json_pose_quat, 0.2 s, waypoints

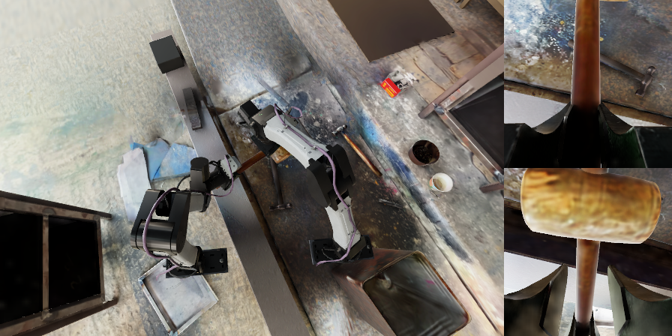R 387 -26 432, 20 -25 -95, -82 -56 -3, 44. L 315 95 384, 48 -74 -47, -85 -53 -3, 24. Camera 40 44 1271, 31 -1 -95, -9 -100 -1
{"right": {"position": [0.387, -0.026, 0.432], "rotation": [0.062, 0.872, -0.462, 0.150], "gripper": 0.044}, "left": {"position": [0.315, 0.095, 0.384], "rotation": [0.238, 0.746, -0.424, 0.456], "gripper": 0.024}}

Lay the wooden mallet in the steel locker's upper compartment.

{"right": {"position": [0.399, -0.061, 0.456], "rotation": [0.062, 0.889, -0.428, 0.149]}, "left": {"position": [0.328, 0.117, 0.363], "rotation": [0.195, 0.769, -0.405, 0.454], "gripper": 0.000}}
